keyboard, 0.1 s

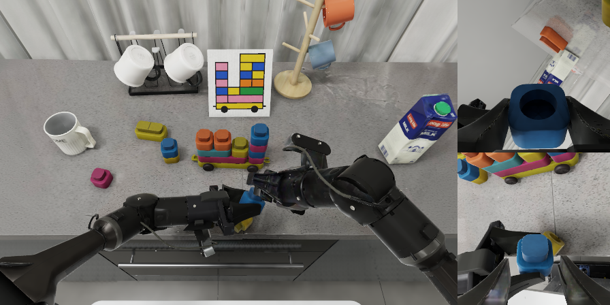R 87 507 244, -38 84 37, 90 44 -6, 46. L 55 567 245, 97 16 15, -22 57 79, 41. Camera 697, 1 84 55, 100 -1 0

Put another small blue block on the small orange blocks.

R> a7 f6 w6 i1 j1 x9 L> x41
